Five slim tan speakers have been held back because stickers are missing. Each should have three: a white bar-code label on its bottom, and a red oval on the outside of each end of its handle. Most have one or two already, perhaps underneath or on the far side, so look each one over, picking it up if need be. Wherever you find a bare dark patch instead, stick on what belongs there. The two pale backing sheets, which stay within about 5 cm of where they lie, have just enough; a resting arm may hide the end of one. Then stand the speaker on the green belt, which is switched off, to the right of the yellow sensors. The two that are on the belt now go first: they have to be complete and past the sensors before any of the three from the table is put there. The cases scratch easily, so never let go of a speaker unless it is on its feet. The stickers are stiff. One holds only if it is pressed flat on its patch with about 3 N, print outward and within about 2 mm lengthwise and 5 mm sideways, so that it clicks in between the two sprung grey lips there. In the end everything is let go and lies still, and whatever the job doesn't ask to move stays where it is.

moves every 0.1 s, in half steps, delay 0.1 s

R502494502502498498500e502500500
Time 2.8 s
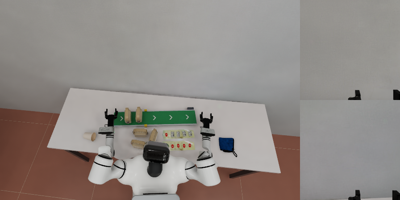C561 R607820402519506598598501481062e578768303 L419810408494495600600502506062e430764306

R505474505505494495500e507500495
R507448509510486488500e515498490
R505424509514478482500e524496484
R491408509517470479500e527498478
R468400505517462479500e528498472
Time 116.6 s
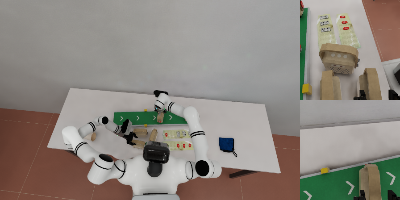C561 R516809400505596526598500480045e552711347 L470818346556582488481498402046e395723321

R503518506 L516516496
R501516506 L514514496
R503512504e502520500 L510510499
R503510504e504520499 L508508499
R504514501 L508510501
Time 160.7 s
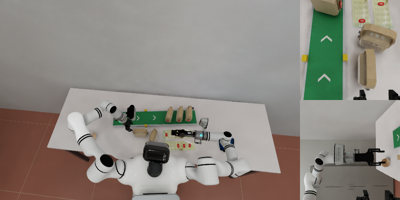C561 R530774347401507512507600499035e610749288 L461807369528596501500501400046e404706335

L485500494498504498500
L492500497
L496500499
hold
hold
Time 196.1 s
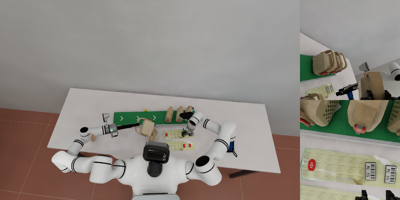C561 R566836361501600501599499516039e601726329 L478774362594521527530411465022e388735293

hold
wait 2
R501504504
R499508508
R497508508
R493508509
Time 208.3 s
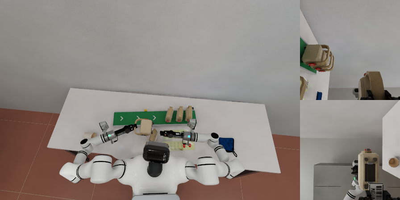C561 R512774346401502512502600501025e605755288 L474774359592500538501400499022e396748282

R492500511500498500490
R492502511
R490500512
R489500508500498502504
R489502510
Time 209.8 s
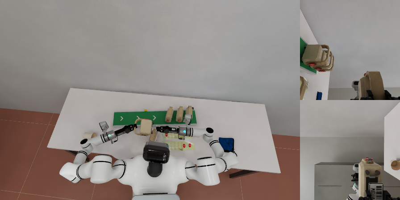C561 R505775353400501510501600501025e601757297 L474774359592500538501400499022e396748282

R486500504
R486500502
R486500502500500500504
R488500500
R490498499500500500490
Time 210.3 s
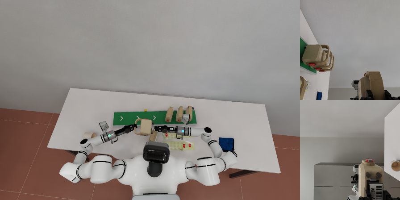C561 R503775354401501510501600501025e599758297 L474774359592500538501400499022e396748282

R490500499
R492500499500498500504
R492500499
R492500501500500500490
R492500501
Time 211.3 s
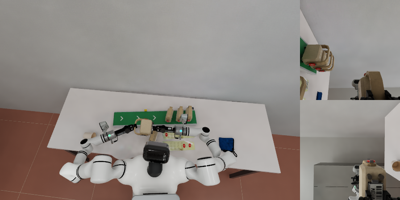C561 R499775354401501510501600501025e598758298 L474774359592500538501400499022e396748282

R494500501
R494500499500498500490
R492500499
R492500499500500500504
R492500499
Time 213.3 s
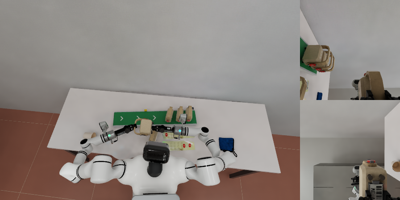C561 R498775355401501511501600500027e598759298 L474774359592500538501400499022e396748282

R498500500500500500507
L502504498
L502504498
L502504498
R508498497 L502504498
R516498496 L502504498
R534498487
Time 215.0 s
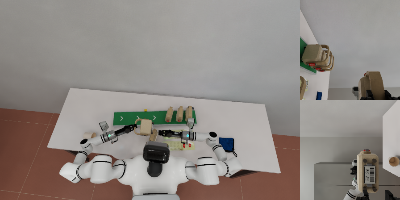C561 R510775346401501510501600500035e603756289 L474774359592500538500400499022e396748282

R512498488
R509498493
R506498497
R504498499
hold
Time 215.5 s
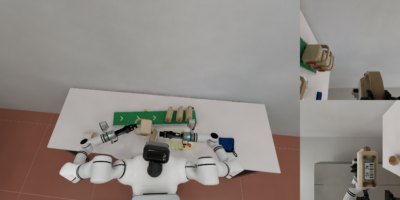C561 R512775345401501510501600500035e605755287 L474774359592500538500400499022e396748282

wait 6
R506506499501500494500
R514512498500500488500 L500500500498500500490
R528528496501500478500 L503500506491498505490
R540540494502500469500 L506498511483498511490
R544542494501500465500 L507498517474498516490
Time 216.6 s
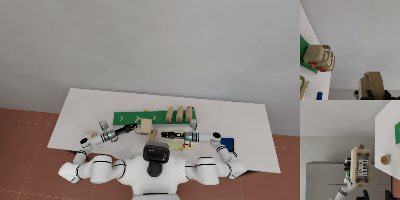C561 R515779344401512510512599500035e608752287 L475774360592504539502400504022e394745282

R544540494501500465500 L507496523469498521490
R542538494501498467500 L510492525469498523490
R542538494500498470500 L508492525469498525490
R539538492500498470500 L508492525469498525490
R537538493502498469500 L506490527471498524490
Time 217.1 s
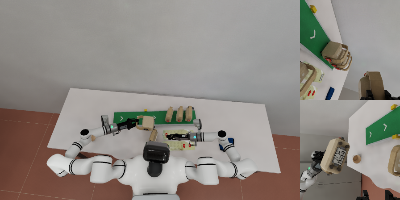C561 R526788342408539510539592500035e616741285 L478772366588530536516408535022e385728290

R539538492502498469500 L506492527471498524490
R539538492499498468500 L506490529472498526490
R541540492501498465500 L507488533473500526490
R544540494503496465500 L505486538477500526490
R546544493501496465500 L504490540478498528490
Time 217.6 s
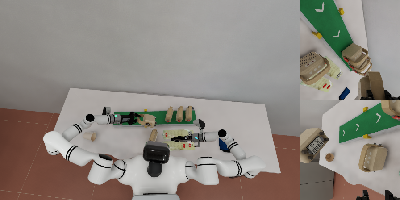C561 R536798340423563509563578500035e620731287 L480772372579556525531429563022e386703310

R544544496501496464500 L506494540478498529490
R544548496500496462500 L509492537482498531490
R542548496502494461500 L516492530484498531490
R540552500502494461500 L520494515489498532490
R539554504502492461500 L525498502492498531490
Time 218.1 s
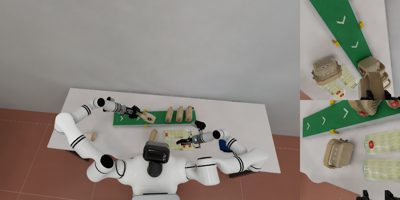C561 R548812338447585506585553500035e622722294 L480772379559579514542455579022e400686327

R536556509502492461500 L524502484494498531490
R530556510501492464500 L523506474496496531490e556466522
R511532506501492480500 L515504482501500518490e526492514
R505530503501492482500 L507510481503500518490
R514540496499496476500 L496518472499492522490
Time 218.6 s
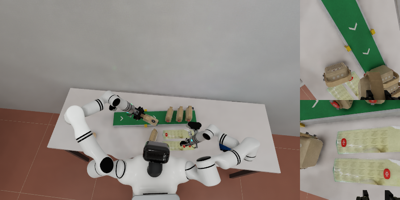C561 R557825339476597504597524502035e618724307 L483774375536592512545471585022e414677333

R507536495499494478500 L508510473501498520490
R504526497499494482500 L508506489502498516490e527504516
R507524495500494484500 L505508493500496514490e519516519
R505520493500496486500 L499514494500496514490
R503516493500498488500 L497512496500498512490
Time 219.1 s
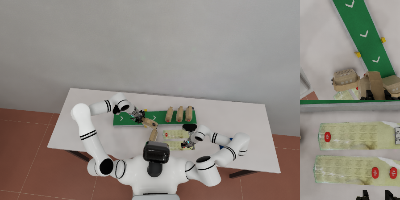C561 R560832338492600502600508505035e613729313 L484776370523596512544478587022e421675336

R499514496499496492500 L506504499501500508490e514516514
R497508496499496496500 L502504502501498506490e502522514
R502508498499498494500 L498508500499498506490
R503512495499498492500 L496508501499496508490
R502514498499498492500 L504504501499496508490
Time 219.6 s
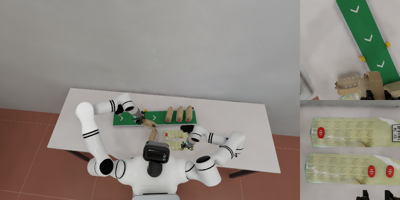C561 R562835337499600502600501506035e610732316 L484777369516598512543482588022e424677338

R500508498 L504502501e509512509
Le499512506
L496504503
L497504505
L499502504
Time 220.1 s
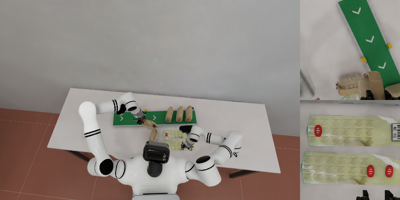C561 R562836337502600501600498507035e608734318 L485777369513598512543484589022e427678340

L499502504
hold
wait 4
R501504506
R501508510
R499508510
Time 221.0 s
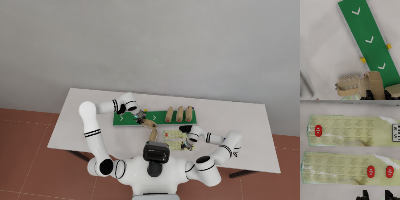C561 R562837337502600501600498507035e608734318 L485778369513598512543483589022e427678340

R497508508
R499508510500502500500
R499508510
R499510508
R497510510
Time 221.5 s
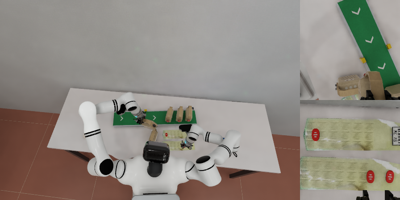C561 R562839340502600501600498506035e607735319 L485778369513598512543483589022e427678340

R499508508
R497508510
R499510510
R499510508
R499510506
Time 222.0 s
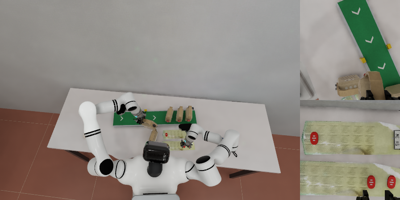C561 R562841342502600501600498506035e605736319 L485778369513598512543483589022e427678340

R497512508500502500500
R499510508
R499510508
R499512508
R499512506
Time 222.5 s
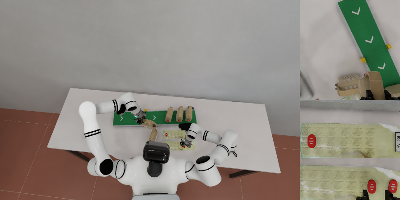C561 R562843344503600501600497505035e604738320 L485778369513598512543483589022e427678340

R499512506
R499514506
R499512504
R498510502
R500512502
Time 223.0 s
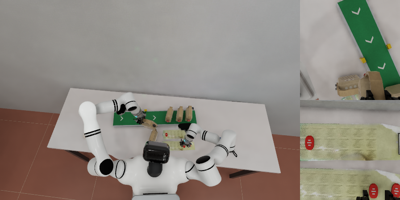C561 R562846345502600501600497505035e603739320 L485778369513598512543483589022e427678340

R500512500
R500510500
R500508500
R502508500
R502508500
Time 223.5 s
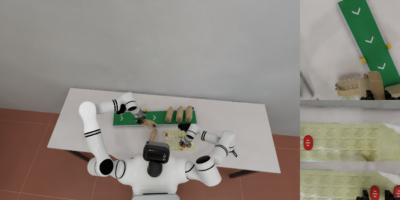C561 R562848345502600501600497505035e602740320 L485778369513598512543483589022e427678340

R500508500
R500508500
R500508500
R502508500
R500508500
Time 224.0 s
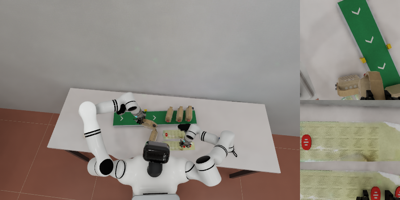C561 R562850345502600501600497505035e602741320 L485778369513598512543483589022e427678340

R500500500
hold
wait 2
R500500500500500500487
R500500500500500500487
R502500500500500500491
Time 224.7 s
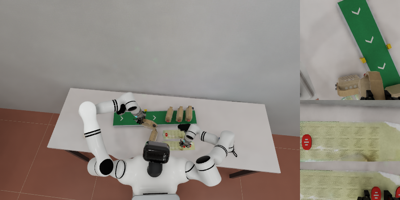C561 R562850345502600501600498506023e602741320 L485778369513598512543483589022e427678340

hold
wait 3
R500502500
R500504500
R500504500
hold
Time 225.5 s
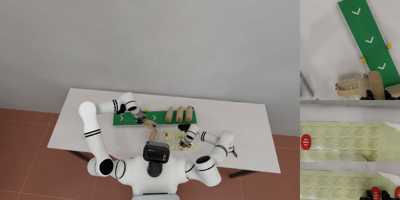C561 R562850345502600501600497506022e602741320 L485778369513598512543483589022e427678340

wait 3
R498502500
R500502500500500500489
R500502500500500500489
R502502500500500500493
R502502500500500500494
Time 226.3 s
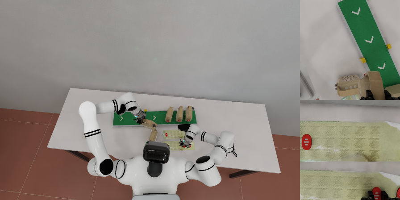C561 R562850345502600501600498506017e602741320 L485778369513598512543483589022e427678340

R502502500500500500494
R502500500500500500504
R502486500
R502470500
R495448505503492508500 L500500500498498502490
R489432510506482515500 Le503514508
R490434512509478521500 L502500500499498504490e507514509
R490440514511478523490 L498504502497496507490
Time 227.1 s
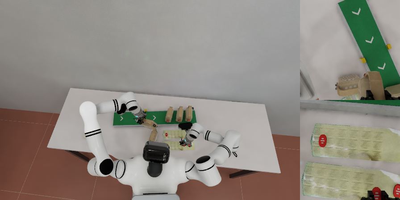C561 R559840345494600504599505516017e607735318 L485777369512599512542484589022e427679341

R492446517513478522504 L502500502497496507490
R493448523513476522500 L506498501497496507490
R495448523513478522500 L504500499495496509490
R493446523515480522500e528472457 L504500499496494511490
R493448519517480522500e526480454 L506500499496494511490
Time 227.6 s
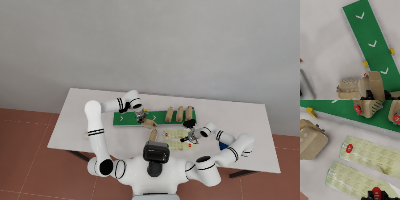C561 R556825351470594512587522543017e617723309 L485778370504600509539490592022e434681343

R487450510515480522500 L508498499494494511490
R483448509515480520500 L506498499494494511490
R479448511519482521500 L506500497495496509490
R473450508519482521500 L504500497497496508490e524516509
R470454504519482519500 L504500497497496508490e523518507
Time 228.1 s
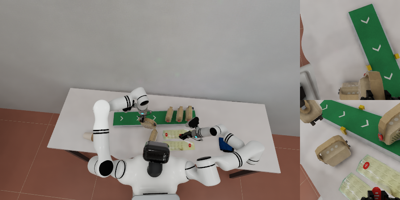C561 R550813353451585519572528564017e621721300 L486778371497600506535496594022e441682344

R462454505521482519500 L502502498497498507490
R456456502519482521500 L502500498497498505490
R448456502521480521500 L502498498497498505490
R446458506523482521500
R444460506523484521500 L501500496
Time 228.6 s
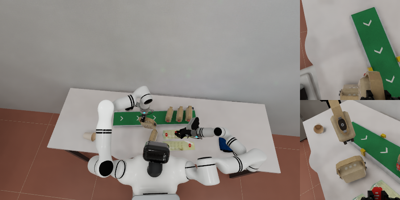C561 R540801355434571524554523581017e621726292 L486778371492600504533499594022e445684345

R442460506523484521500
R444460506525486521500
R453466507523488517500
R464474503516492514500
R471478506514494512500
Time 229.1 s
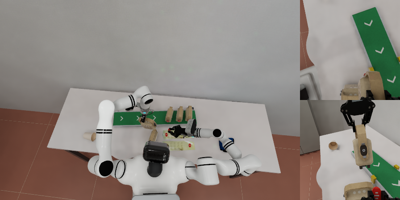C561 R528793357421554528539510591017e618736288 L486778371492600503533500594022e446684345

R475482506512494510500
R479484507509496509500
R483484507509498507500
R484486504507498505500
R488490504505498503500
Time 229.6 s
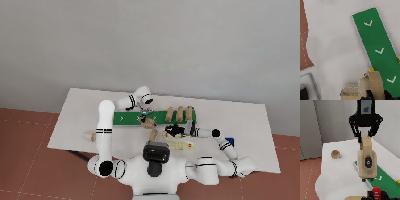C561 R522789358416546529535504594017e615742288 L486778371492600503533500594022e446684345

R489488506507496505500
R489488506507496505500
R486488504507498505500
R490490503505498503500
R496494503
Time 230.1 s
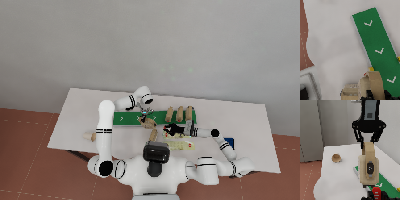C561 R520787359414541530533500595017e614744288 L486778371492600503533500594022e446684345

R500496502
hold
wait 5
R494496501
R488494504
R488494504
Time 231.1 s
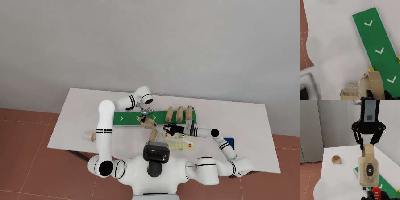C561 R519786360414541530533500595017e613745288 L486778371492600503533500594022e446684345

R490494501
R488494502
R488496502
R488496502500502498500
R488496502
